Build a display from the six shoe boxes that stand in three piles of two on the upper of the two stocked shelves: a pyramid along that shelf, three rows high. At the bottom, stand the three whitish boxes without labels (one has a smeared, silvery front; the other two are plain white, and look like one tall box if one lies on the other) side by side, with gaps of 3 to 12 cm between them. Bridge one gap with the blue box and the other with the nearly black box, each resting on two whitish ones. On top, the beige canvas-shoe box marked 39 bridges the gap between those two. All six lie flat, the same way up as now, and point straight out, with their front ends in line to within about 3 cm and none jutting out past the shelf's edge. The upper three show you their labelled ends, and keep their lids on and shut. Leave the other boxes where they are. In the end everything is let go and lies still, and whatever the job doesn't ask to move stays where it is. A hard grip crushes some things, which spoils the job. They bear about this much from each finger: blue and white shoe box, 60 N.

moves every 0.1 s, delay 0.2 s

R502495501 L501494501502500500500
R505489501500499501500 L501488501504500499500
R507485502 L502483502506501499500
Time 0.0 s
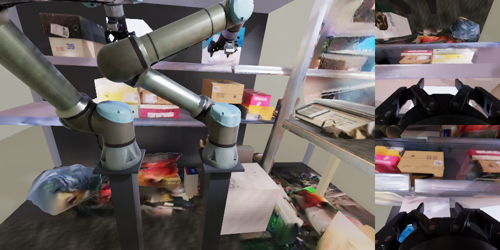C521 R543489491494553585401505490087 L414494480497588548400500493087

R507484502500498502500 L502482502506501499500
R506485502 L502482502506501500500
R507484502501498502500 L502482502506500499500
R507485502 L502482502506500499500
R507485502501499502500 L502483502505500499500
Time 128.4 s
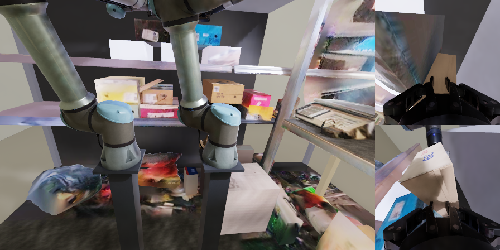C521 R506435515421525556500408540038 L459435515554523581495405531037

R498501499 L504502499
R498501498 L503503499
R497500498 L503502499
R497499498 L503501498
R497499498 L503500498
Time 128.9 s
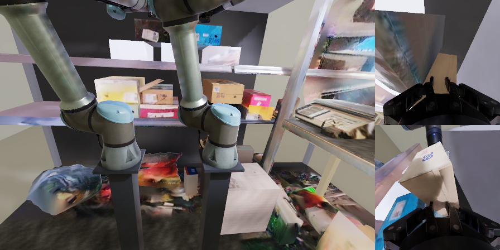C521 R506436516421524557500408539038 L460435515554523581495405531037

R497499498 L503500498
R497499498 L503500499
R498498498 L503500499
R498498498 L503500499
R498498498 L503500499
R498498499 L504500499
R498498499 L504500499
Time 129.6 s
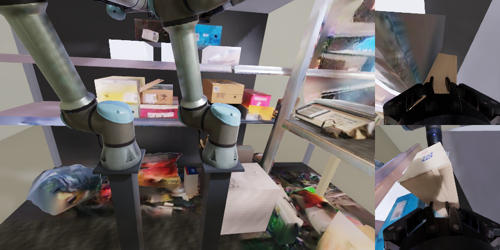C521 R506437515421524557500408539038 L459436515554523581495405531037

R498498499 L503500499
R498498499 L503500498
R498498499 L503500498
R498498499 L503500499
R499500499 L502501499
R500502500 L500503499
R505501500500498499500 L495502499500500501500
R510501501500497497500 L490501499500500503500
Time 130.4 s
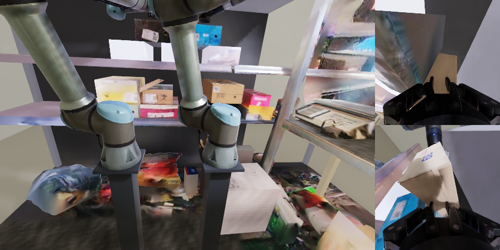C521 R506437515421524557500408539038 L459436515554523581495405531037

R510499495500498497500 L492499493
R506501489 L497498487
R502500483 L502499482
R501500483 L502500483
R501500483 L501499483
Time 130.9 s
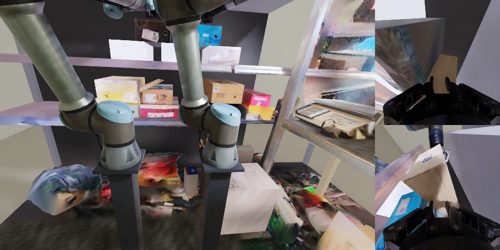C521 R509437513420526554497408540038 L457437512553525581498405531037

R501500483 L501499483
R501500483 L501499483
R501500484 L502500484
R501500484 L502500484
R501500484 L502500484
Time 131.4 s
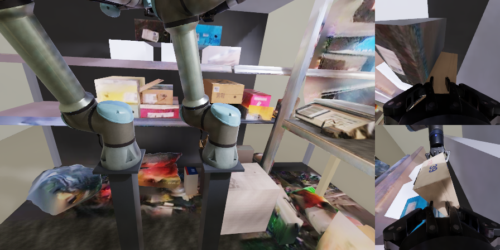C521 R509438506420526555497408540038 L458437505553525581498405531037

R501500483 L502499483
R497500489501501501500 L505499490500500498500
R493499494501502502500 L508499495500500496500
R491500498 L509500500500500497500
R493499498 L507500500
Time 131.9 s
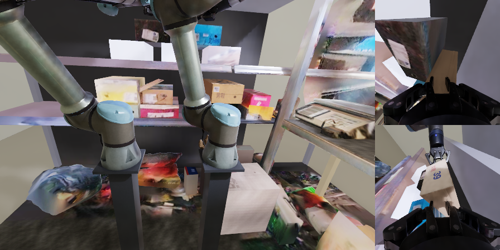C521 R509438500421526555498408539038 L459437499554524581497405531037

R496500505 L503499505
R497499511 L501499511
R496500515 L500499515
R497499513 L501499514
R497500512 L501499512
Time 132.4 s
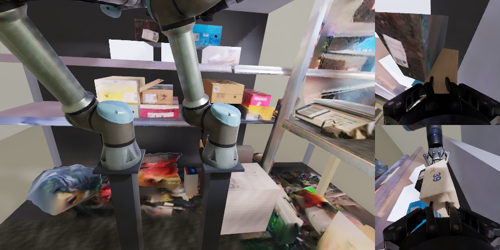C521 R507437502421525556499408539038 L461437501554524581495405531037

R497500510 L501498511
R497500510 L501498510
R497500508 L501498509
R498499508 L502498507
R498500507 L501498506
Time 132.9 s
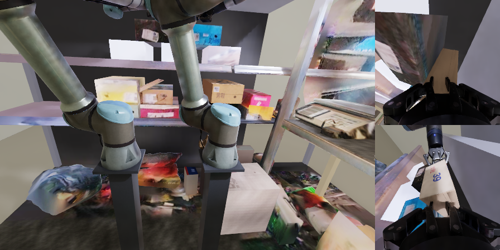C521 R507437507421525556499408539038 L460437507553524581495405531037

R498499506 L502498505
R497500505 L501498505
R498499504 L502498504
R498500504 L501498504
R498500504 L502498503
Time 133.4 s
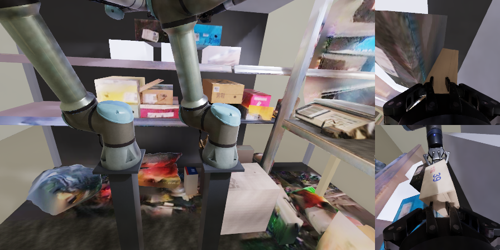C521 R506437511421525556499408539038 L460437510553524581495405531037

R498499504 L501498504
R498500503 L502498503
R498499502 L502498503
R498499502 L502498502
R498499502 L501498502
